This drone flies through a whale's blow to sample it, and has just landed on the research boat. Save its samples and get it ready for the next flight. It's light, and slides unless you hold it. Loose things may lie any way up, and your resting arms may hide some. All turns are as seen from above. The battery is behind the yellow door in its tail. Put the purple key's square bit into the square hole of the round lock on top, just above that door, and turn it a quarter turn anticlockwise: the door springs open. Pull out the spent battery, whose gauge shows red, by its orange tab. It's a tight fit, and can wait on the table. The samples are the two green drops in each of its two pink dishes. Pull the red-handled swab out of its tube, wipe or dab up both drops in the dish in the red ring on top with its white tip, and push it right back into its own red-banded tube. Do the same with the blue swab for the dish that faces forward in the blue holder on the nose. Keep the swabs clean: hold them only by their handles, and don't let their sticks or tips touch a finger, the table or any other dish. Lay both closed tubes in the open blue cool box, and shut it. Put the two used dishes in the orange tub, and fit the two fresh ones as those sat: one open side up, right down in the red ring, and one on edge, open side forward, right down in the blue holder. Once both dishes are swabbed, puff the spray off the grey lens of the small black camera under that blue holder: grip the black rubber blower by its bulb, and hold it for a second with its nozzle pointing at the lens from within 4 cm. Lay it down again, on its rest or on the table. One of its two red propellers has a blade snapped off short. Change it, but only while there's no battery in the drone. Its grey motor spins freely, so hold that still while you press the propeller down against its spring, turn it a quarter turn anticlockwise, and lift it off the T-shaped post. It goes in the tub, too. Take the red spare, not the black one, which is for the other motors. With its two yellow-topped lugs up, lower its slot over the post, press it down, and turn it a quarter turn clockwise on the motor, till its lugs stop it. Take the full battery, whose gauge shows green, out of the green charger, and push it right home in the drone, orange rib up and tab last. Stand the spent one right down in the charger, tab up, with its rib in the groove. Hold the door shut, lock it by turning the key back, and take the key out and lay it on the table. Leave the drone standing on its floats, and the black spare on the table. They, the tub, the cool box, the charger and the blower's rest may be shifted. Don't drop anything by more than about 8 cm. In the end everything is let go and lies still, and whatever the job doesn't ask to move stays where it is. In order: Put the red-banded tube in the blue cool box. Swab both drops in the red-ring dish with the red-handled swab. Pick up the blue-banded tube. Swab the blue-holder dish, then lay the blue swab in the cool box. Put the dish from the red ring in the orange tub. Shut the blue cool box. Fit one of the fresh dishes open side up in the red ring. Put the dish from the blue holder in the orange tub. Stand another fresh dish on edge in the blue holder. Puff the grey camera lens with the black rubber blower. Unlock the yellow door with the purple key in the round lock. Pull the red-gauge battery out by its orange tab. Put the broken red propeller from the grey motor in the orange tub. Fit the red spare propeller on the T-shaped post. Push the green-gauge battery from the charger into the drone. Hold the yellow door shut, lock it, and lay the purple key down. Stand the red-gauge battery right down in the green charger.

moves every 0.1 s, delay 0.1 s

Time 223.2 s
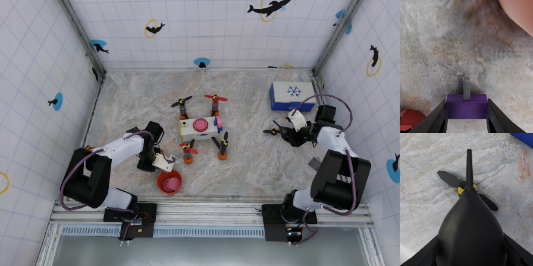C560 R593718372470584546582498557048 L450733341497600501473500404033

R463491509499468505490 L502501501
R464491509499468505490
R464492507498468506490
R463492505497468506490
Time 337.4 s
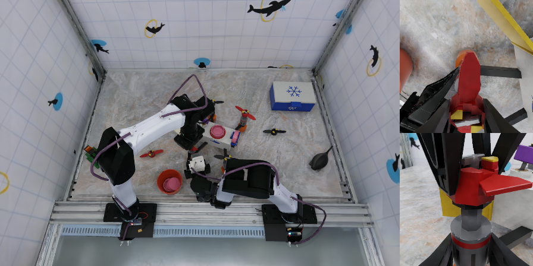C560 R492718353475507597597498525030 L492704352500600500560500580028

R500498500 L500507497497476500490
R500498500 L500507497498484500490
R500498500 L500507497498491500490
R500498500 L500507498498494500490
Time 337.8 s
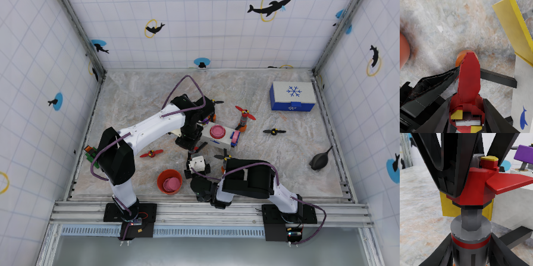C560 R492718353475507597597498525030 L492704352500600500547500588028

R500498500 L500507498498495500490
R500498500 L500507498498496500490
R500498500 L500507498498496500490
R500498500 L500507498498497500490
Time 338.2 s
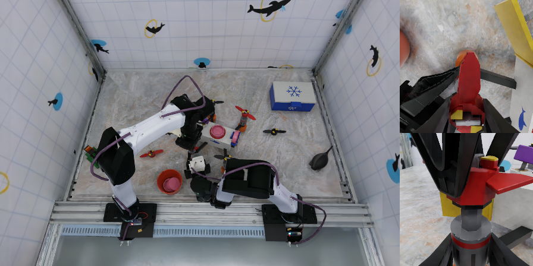C560 R492718353475507597597498525030 L492704352500600500545500589028

L500507498498497500490
R500498500 L500507498498497500490
L500507498498497500490
L500508498498497500490
L500507498498497500490
L500507498498497500490
L500507498498497500490
L501504498498497500490
L500501498498497500490
L500498498498497500490
L500494498498497500490
L500491498498497500490
L501488498498497500490
L501484498498497499490
L500481498498497499490
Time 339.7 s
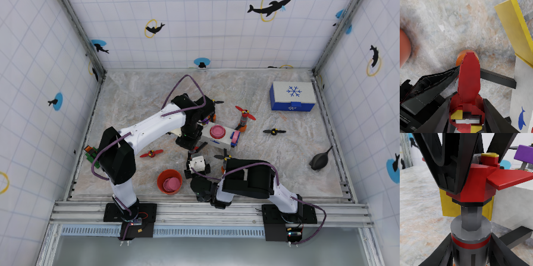C560 R492718353475507597597499525030 L492703352499600499545501589028

L501478498499497499490
L501474498499497498490
L500477498499497498490
L500483498499497498490
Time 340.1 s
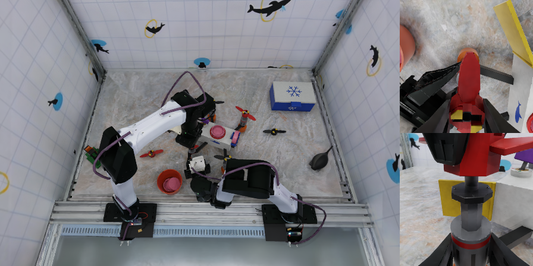C560 R492718353475507597597499525030 L492699352498600498545502589028

L500488498499497498490
L501489499500497498490
L501490498500497498490
L501490499500497498490
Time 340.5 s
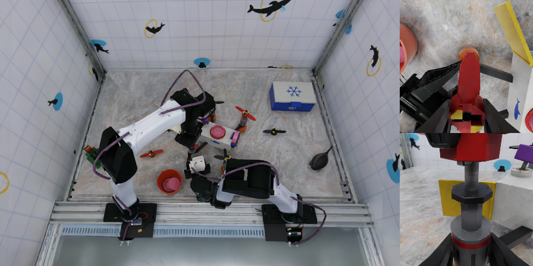C560 R492718353475507597597499525030 L491699351498600498544503590028

L502491499500498497490
L503492500500498497490
L502495500
L501496500
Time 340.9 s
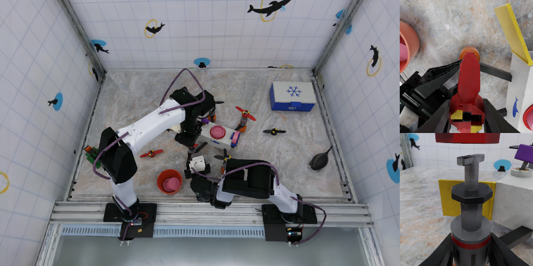C560 R492718353475507597597499525030 L491697351498600498543503590028

L501498500
L501498500
L501498500
L501498500
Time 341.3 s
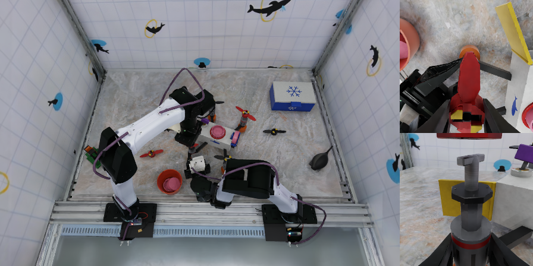C560 R492718353475507597597499525030 L492697351499600497542503591028

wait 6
L498489501502503499490
L497480501503505498490
L484473500505511497490
L470471497506517497490
L458477492506521498490
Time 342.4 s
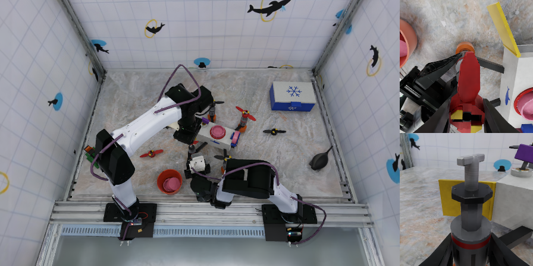C560 R492718353475507597597499525030 L491691352504600502545497589028

L453486487504523501490
L463497487501520503490
L469505483500523505490
L471510477500526505490
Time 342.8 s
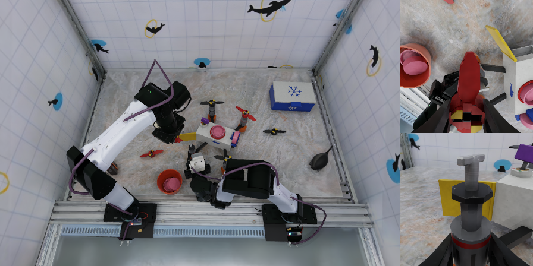C560 R492718353475507597597499525030 L478683349508599508557489581028

L479516469498529505490
L489517467498529505490
L498523465496530506490
L502530462495530506490
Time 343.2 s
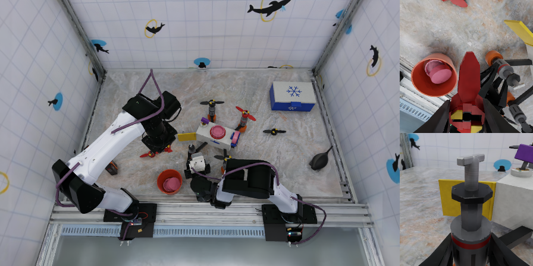C560 R492718353475507597597499525030 L471686340507600506575491566028

L501524474497522505490
L502525478499519503490
L505528479500519501490
L505528482500517501490
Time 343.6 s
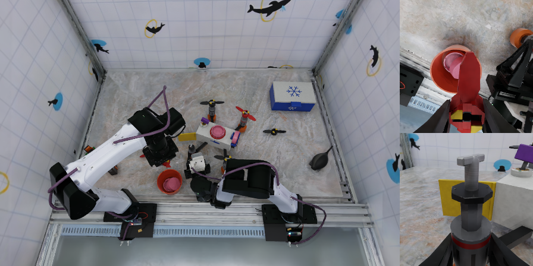C560 R492718353475507597597499525030 L470693329502600500587499549028

L506527486501515501490
L508526490501514500490
L507527489501513500490
L506520494502510500490
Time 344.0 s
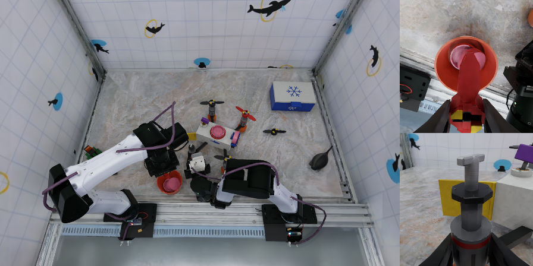C560 R492718353475507597597499525030 L470701322499600498593502537028

L507517497502509499490
L507517499502509499490
L505518498502509500490
L504517498501509501490
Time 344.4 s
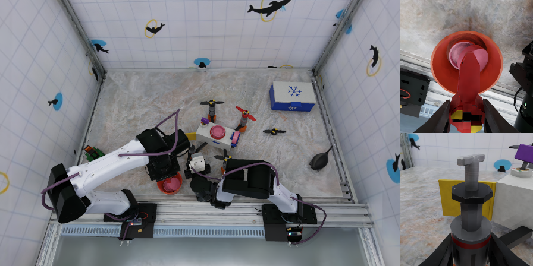C560 R492718353475507597597499525030 L471705321499600498594501533028

L504515499502509500490
L504515499502509500490
L503515499502509501490
L503514499502508501490
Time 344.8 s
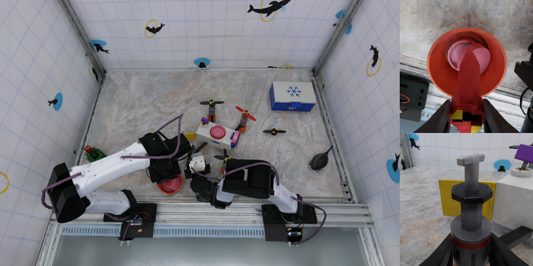C560 R492718353475507597597499525030 L471708320499600498596501529028

L503511501502507501490
L502509501502506501490
L502508502502505501490
L501508502501505501490
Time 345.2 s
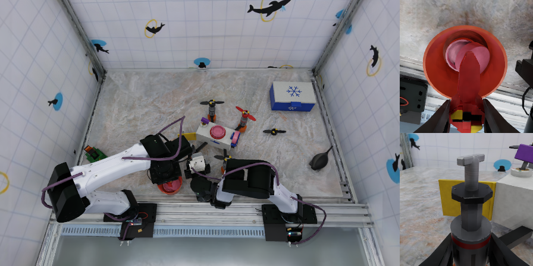C560 R492718353475507597597499525030 L472709319500600498596501527028

L500508502501505501490
L500508501501505501490
L500506501501504501490
L501504502
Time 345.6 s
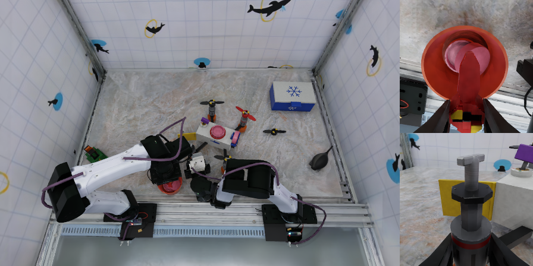C560 R492718353475507597597499525030 L472710319500600498597501524028

L501502502
L500502501
hold
L499502500
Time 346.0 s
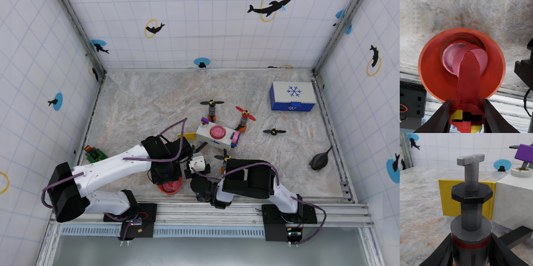C560 R492718353475507597597499525030 L473710320500600500598500522028

hold
hold
hold
hold
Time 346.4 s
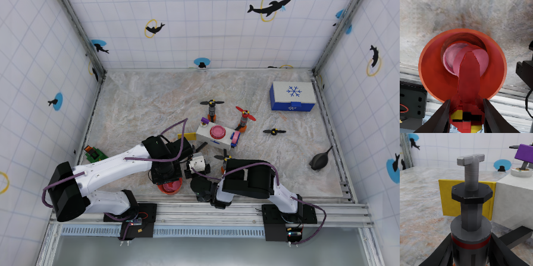C560 R492718353475507597597499525030 L472711320499600499598501522028

hold
L499508500
L499517500
L500523500
L502524502
L505521503
